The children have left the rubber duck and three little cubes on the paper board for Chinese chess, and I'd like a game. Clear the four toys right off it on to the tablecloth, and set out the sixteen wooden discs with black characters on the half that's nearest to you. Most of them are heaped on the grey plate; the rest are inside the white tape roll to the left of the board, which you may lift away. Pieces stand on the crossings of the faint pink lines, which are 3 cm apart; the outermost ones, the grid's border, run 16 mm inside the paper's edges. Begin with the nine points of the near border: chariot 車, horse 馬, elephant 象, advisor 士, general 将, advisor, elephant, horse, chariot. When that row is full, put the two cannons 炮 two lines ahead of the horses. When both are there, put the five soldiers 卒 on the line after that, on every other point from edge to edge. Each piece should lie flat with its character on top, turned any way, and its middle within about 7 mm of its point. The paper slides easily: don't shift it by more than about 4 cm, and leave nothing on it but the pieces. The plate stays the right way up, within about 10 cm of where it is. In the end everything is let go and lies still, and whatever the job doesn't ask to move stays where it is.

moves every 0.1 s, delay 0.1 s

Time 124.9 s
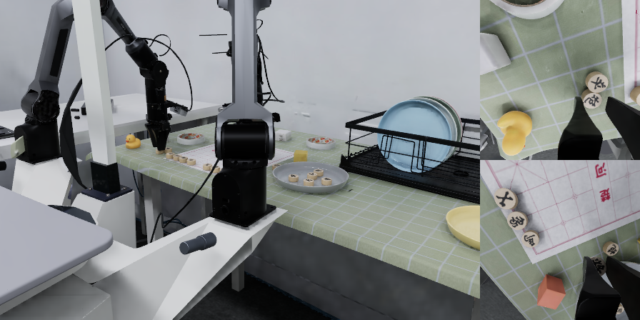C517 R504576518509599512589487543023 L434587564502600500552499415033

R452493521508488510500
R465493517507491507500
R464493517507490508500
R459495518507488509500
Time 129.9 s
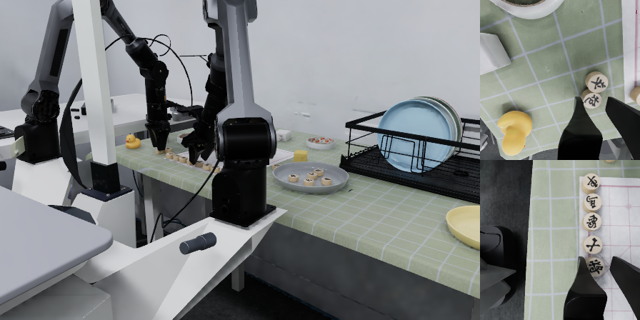C517 R466584529467590527567502574038 L434587564502600500552499415033

hold
hold
R500490499
R501479498
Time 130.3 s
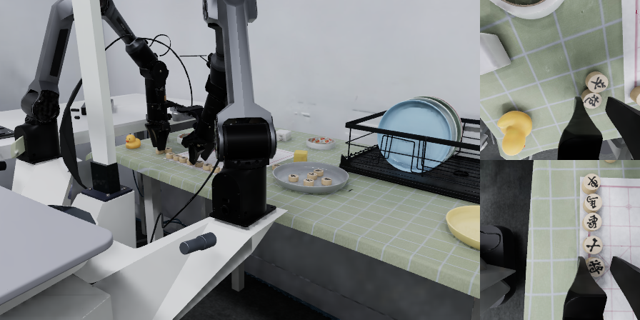C517 R466584529467590527567502574038 L434587564502600500552499415033

R514479495498509500500
R526481492497517500500
R535487491496522500500
R541491490496524500500
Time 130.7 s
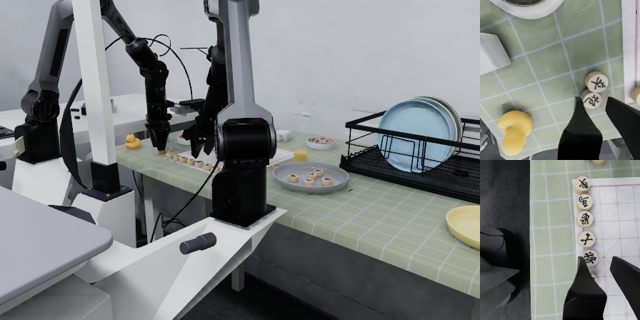C517 R469579527469591528574504567038 L434587564502600500552499415033

R544492491497525500500
R545491491497525500500
R546493489497524500500
R546493487496523500500
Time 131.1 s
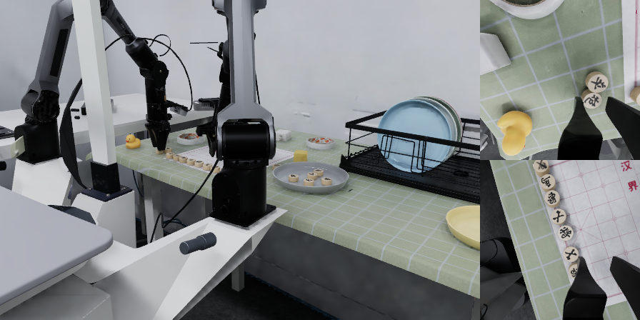C517 R482578524477593529589508545038 L434587564502600500552499415033

R534495489497516500500
R534495490497516499500
R538496488497517499500
R535496489497515500500
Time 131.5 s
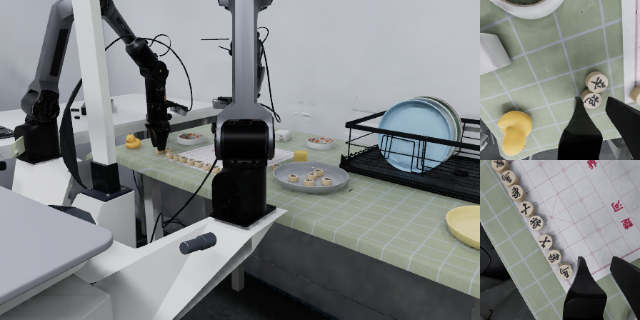C517 R494577522484594530596508526038 L434587564502600500552499415033

R537497488497516500500
R540497487497517500500
R535497488498515499500
R538495490498516499500
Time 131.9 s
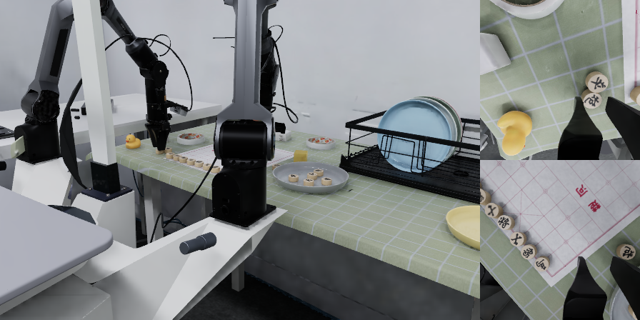C517 R506577519489595529599509508038 L434587564502600500552499415033

R541494491498517499500
R536494493499516499500
R538496492498517499500
R540498491497518499500
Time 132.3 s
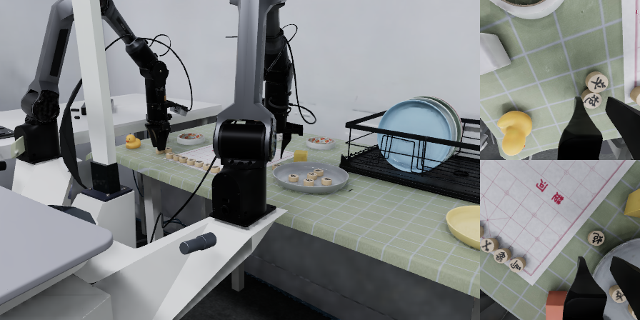C517 R518577517495596528599508490038 L434587564502600500552499415033

R533498492497515500500
R535500491497517500500
R538502489496519500500
R542502488495523499500
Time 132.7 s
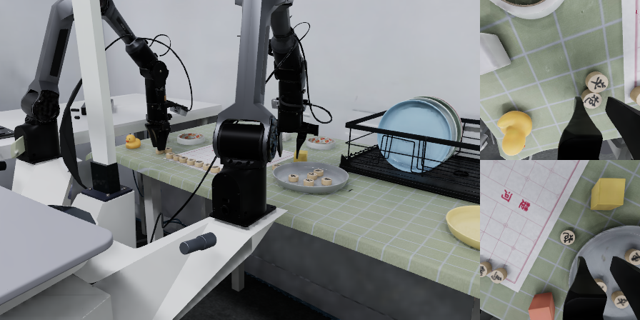C517 R529576515500597525596507472038 L434587564502600500552499415033

R540502488495523499500
R528501491497517499500
R525502491497515499500
R523502492497514500500
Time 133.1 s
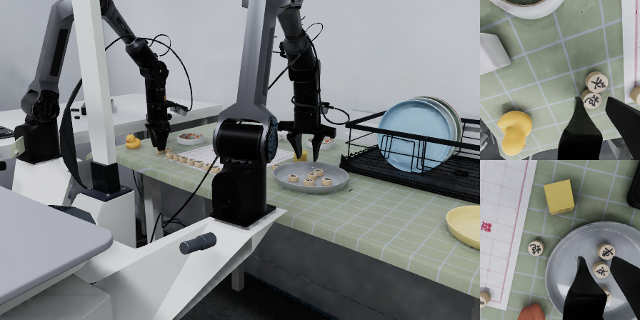C517 R540577512506598521587505451038 L434587564502600500552499415033

R523502492497514500500
R519502493498511500500
R511504494498507499500
R506506495499503499500
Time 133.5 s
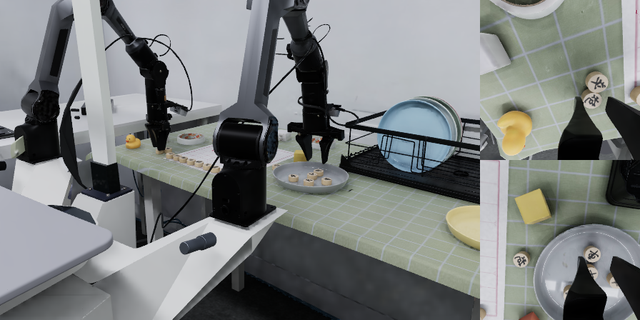C517 R545578510508598517580504440038 L434587564502600500552499415033

R503508496
R501509496
R501508496
R501507498
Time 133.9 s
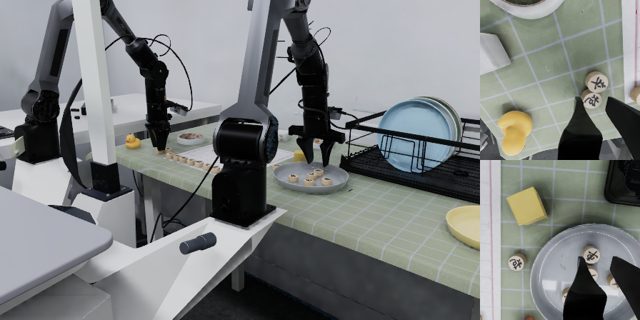C517 R546580510509598517579503439038 L434587564502600500552499415033

R502506501501500499500
R502505501
R501503500
R501502499
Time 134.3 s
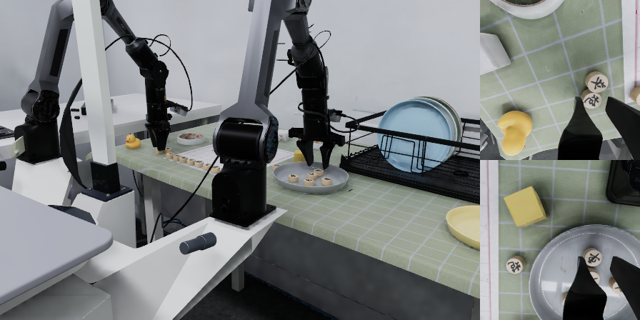C517 R546582510509598517579504439038 L434587564502600500552499415033

R501502498
R501502498
R501502498
R501502499
hold
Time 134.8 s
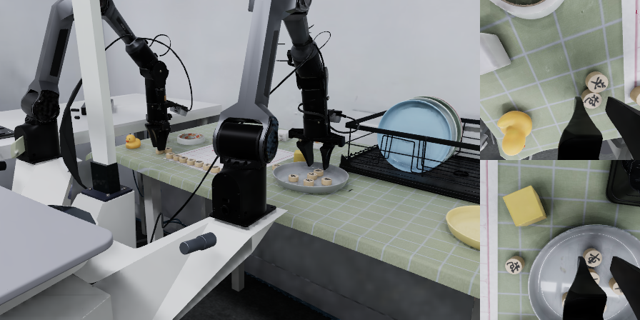C517 R546582510509598518579503439038 L434587564502600500552499415033

hold
hold
hold
R502506503501500499500
R505511505
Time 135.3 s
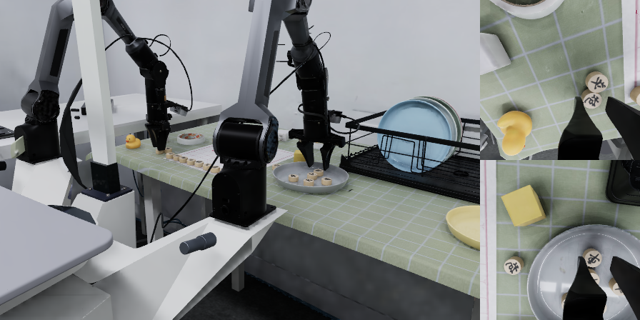C517 R546582510510598518579503439038 L434587564502600500552499415033

R504511505
R504508504
R502504502
R499502499500500500500
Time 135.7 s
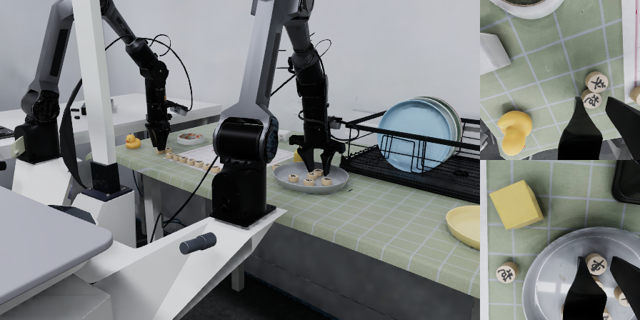C517 R547586510510598517579503439038 L434587564502600500552499415033

R499500499500500500478
R499500499500500500478
R500499500500500500490
R500499500500500500494
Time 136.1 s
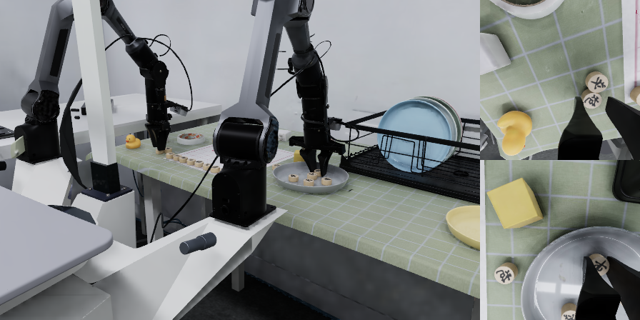C517 R547587510510598517579503439023 L434587564502600500552499415033

R500499500500500500494
R500499500500500500494
R500485501501500500504
R500472501
R489473499500492500500
R478479498499485500500
R470486501500480500500
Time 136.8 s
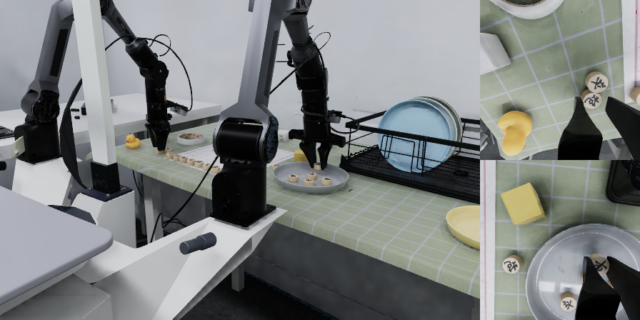C517 R546582509510598517581502442023 L434587564502600500552499415033

R466490503501478500500
R464491503501478500500
R463491504502477499500
R460492504502478499500
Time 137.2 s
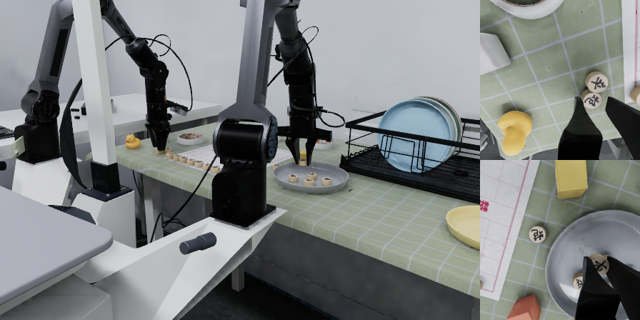C517 R534579509505598518593502463023 L434587564502600500552499415033

R458493504502478500500
R456494503501478500500
R455494503501478500500
R469495503502485500500
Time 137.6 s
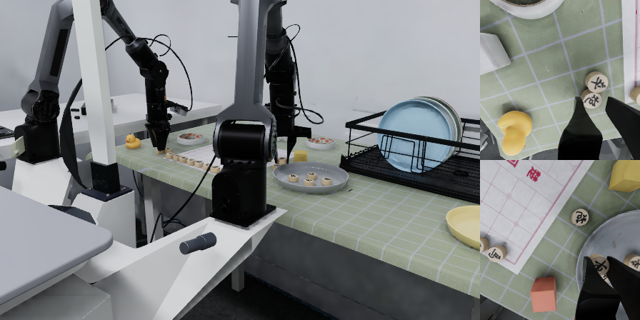C517 R520578509500598519599502487023 L434587564502600500552499415033

R470495503502485500500
R466496503502483500500
R461497502502480500500
R458498502501478500500
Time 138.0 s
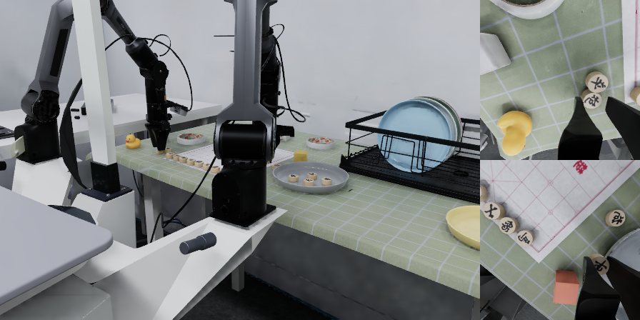C517 R509578509497598518600502507023 L434587564502600500552499415033

R461500502501478500500
R464502502501478501500
R467502504501478501500
R469502506502479500500
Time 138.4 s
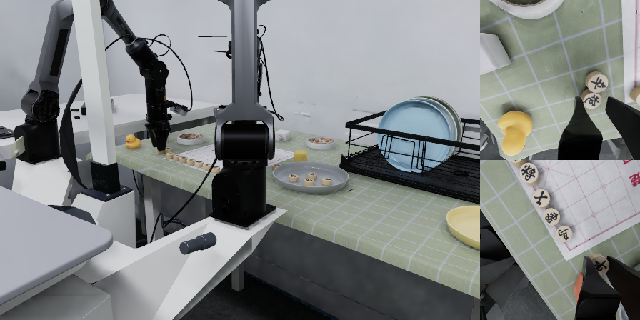C517 R496579509492598517595502532023 L434587564502600500552499415033

R479501505502486500490
R490505502501493500490
R497509499500498501504
R500511496
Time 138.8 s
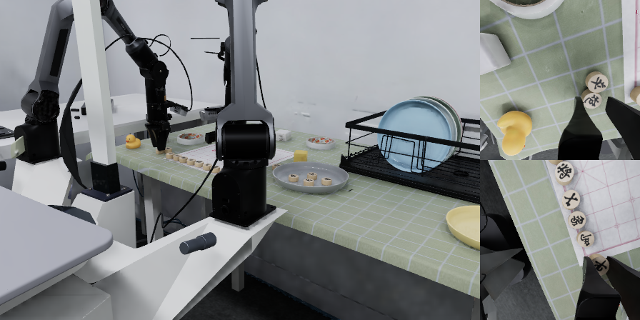C517 R490580508490598516589502546023 L434587564502600500552499415033

R500511495
R501510496
R502507498
R502507500
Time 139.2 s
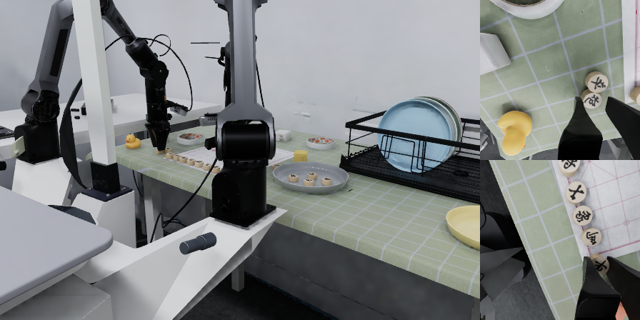C517 R489583507489598516589503546023 L434587564502600500552499415033

R501508500
R501508501
R500507502
R499505504
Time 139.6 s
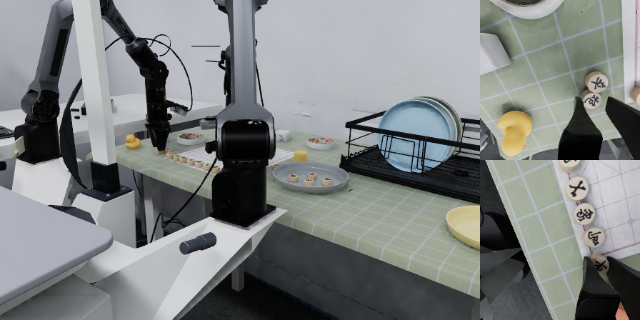C517 R489586507489598516589503546023 L434587564502600500552499415033

R499503504
R499501504
R499499505
R499498505
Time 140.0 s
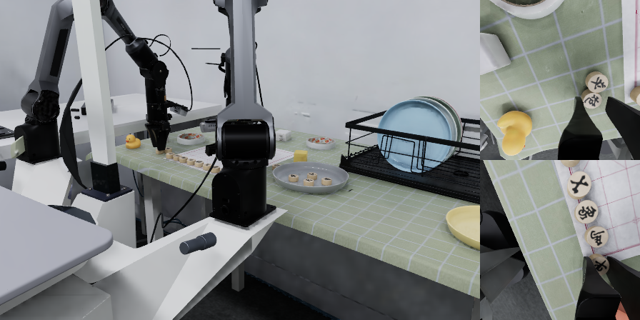C517 R490587506489598515589503546023 L434587564502600500552499415033

R499498505
R499498505
R499499504
R500499503
R500500501
hold
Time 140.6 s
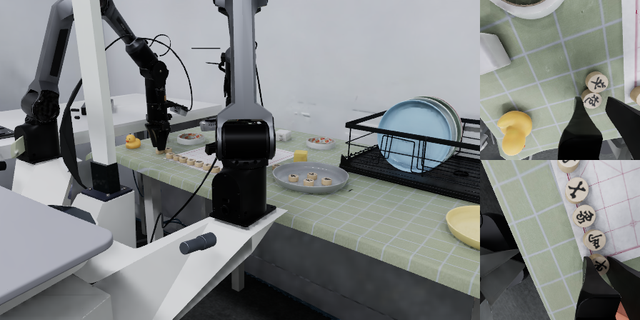C517 R489587508489598516589503546023 L434587564502600500552499415033

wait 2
L500505500
L500511500
L500511500
L500509500
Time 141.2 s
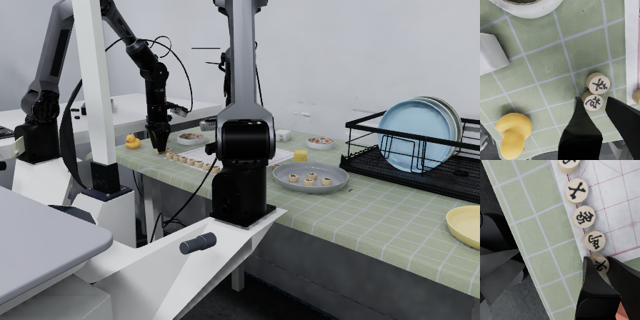C517 R489587508489598516589503546023 L434589564502600500552499415033

L500505500
L500503500
R500500500500500500516 L500502500500500500483
R500500500500500500516 L500502500500500500483
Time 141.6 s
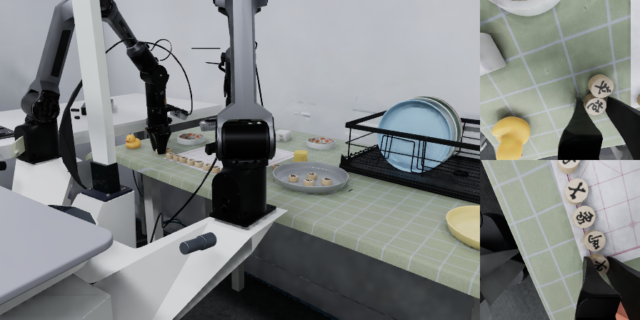C517 R489587508489598516589503546026 L434590564502600500552499415029

R500500500500500500509 L500501500500500500492
L500501499500500500493
L500501499500500500493
L500501499500500500493
R500489502 L502487501
R500477504501500500500 L503473502501500499490
R512475508498501499500 L517472498501501499490
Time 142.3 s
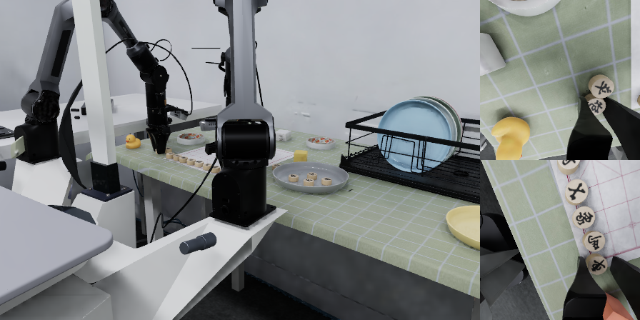C517 R489586508488598516589503546038 L434590564502600500552499415023

R523477512495503497500 L532475494500502499504
R523484509495503497500 L531483494
R527490509494503497500 L532489493500501500490
R531494511494502497500 L535495491
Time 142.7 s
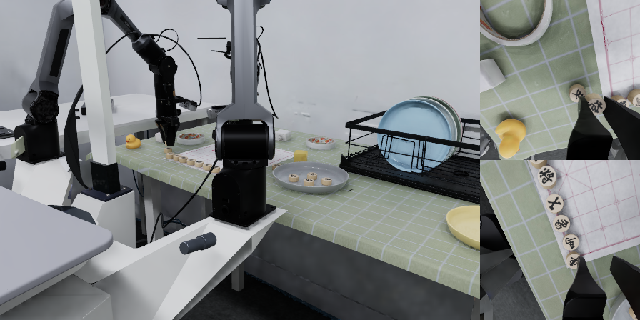C517 R495579513490599514590502544038 L443584563504600501550499413023

R535495514493502497500 L540496490500500501504
R538496515493502497500 L539498491
R539498516492502496500 L536500492500501501490
R536500514493502496500 L531501494
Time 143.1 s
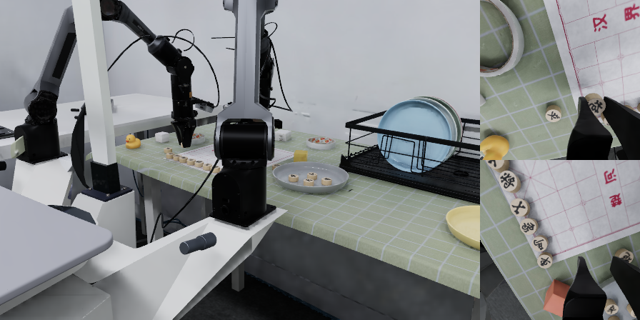C517 R506578520493599509591502540038 L456584560504600500549498413023

R532502511493502496500 L517503497500501501504
R528503508493502497500 L505505499
R524503507493501497500 L498505501501500500490
R520503505494501498500 L497504502
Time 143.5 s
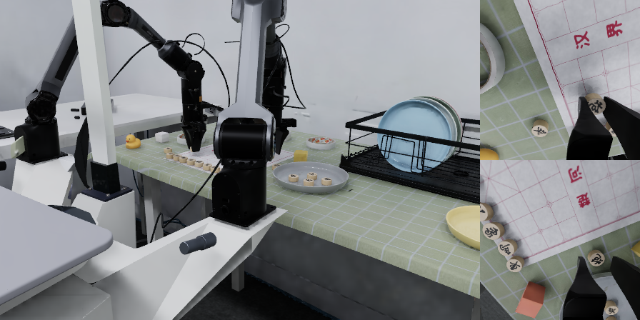C517 R515579525497600504593502538038 L461587558503600499548498412023

R512505500496501498500 L498504502501499500504
R506507496497500499500 L499503502
R503508494 L499503501501500500490
R502509494 L499502501
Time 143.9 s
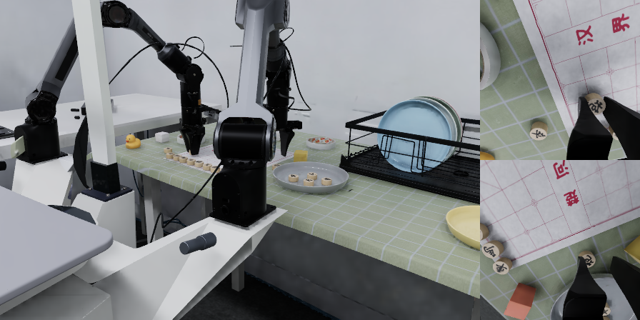C517 R519581527498600500593502537038 L460589557503600499549498413023

R502507494 L500501501501500500504
R501507494 L500499502
R501508494 L500499502501500500490
R501507495 L500499502
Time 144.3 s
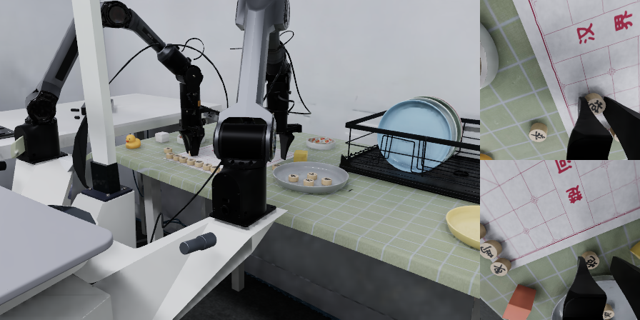C517 R519583526498600500593502537038 L460590557503600499549498413023

R501505496 L500499502501500500504
R501503496 L500499502
R501502496 L500499502500500500490
R501502496
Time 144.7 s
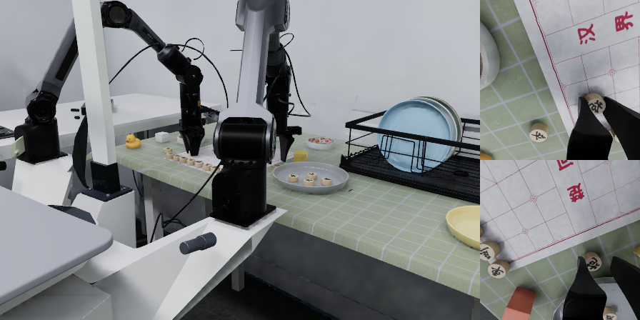C517 R518585525498600500593502537038 L460590557503600500549498413023

R501501497 L500499501500500500504
hold
L500499500500500500490
hold
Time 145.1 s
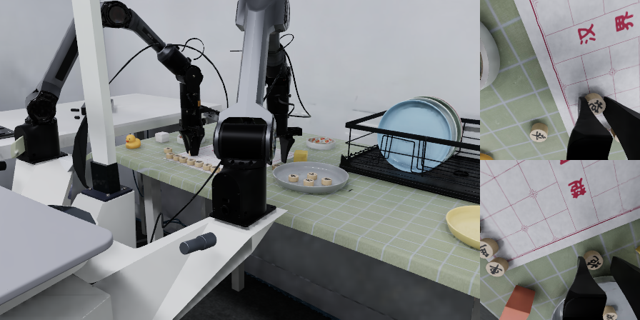C517 R519585525498600499593502537038 L460590557503600500549498413023

L500499500500500500504
R500506500
R500512501 L500499500500500500490
R499512501
